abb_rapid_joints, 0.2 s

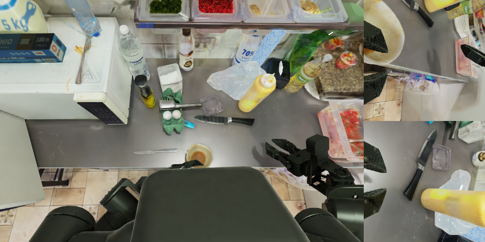R joints 50 -22 -43 -156 -23 61 35, 267 -341 142, 62 25 -74, 37 -93 0, 29. L joints 35 31 -29 -134 -20 13 -37, 166 -70 69, 22 -86 -45, -98 -19 -10, 34. Camera 131 25 813, 32 -1 -95, 0 -100 1
T_ROB_R: MoveAbsJ [50.5,-21.5,-43.3,-156.0,-23.3,61.0,35.1], vmax, fine, tool0;
T_ROB_R: g_MoveTo 28.6;
T_ROB_L: MoveAbsJ [35.2,31.0,-29.1,-133.6,-19.5,13.2,-37.1], vmax, fine, tool0;
T_ROB_L: g_MoveTo 33.9;

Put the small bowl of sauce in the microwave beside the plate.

T_ROB_R: g_MoveTo 29.8;
T_ROB_L: MoveAbsJ [33.4,29.7,-30.4,-131.0,-20.1,12.5,-36.8], vmax, fine, tool0;
T_ROB_L: g_MoveTo 29.9;
